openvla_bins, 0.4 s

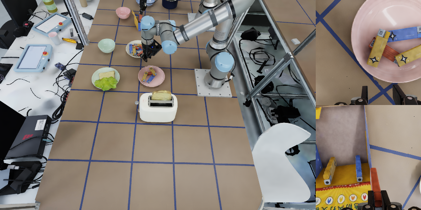R -139 -767 1374, -31 62 72, 29 78 -55, 12. L -72 -331 1183, -5 38 92, -63 71 -33, 38. Camera 999, 5 -49 -87

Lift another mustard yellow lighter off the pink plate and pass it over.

124 120 132 135 126 125 1 129 134 125 120 137 148 111
